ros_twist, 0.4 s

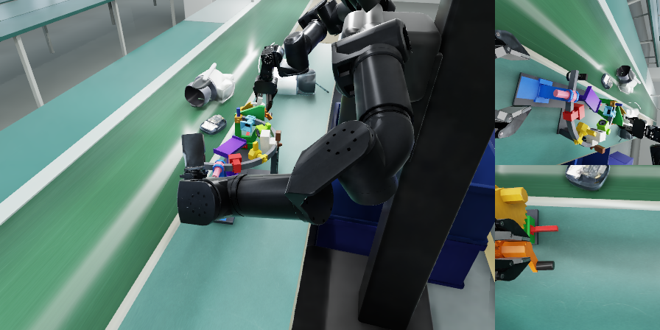R 327 -256 163, 8 -3 -100, -99 -8 -8, 22. L 359 301 201, 26 -79 -55, -94 -33 3, 64. Camera 52 989 788, 21 -79 -57, -97 -26 0

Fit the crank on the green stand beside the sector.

right_twist: {linear: {x: -0.001, y: 0.014, z: 0.002}, angular: {x: 0.01, y: 0.00, z: 0.04}}
right_gripper: {position: 0.010}
left_twist: {linear: {x: 0.000, y: 0.000, z: 0.000}, angular: {x: 0.00, y: 0.00, z: 0.00}}
left_gripper: {position: 0.064}
